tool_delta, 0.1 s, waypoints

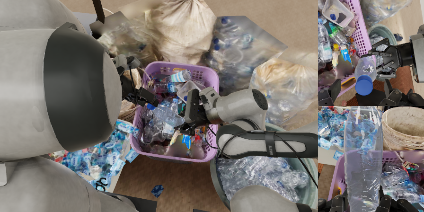R 76 830 344, -63 77 12, 17 -1 98, 51. L -32 715 367, 70 70 -13, 62 -69 -37, 79. Camera 1287, 0 89 45, 100 0 0

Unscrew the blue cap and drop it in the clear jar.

R501500500501500501460 L498501504501500500501
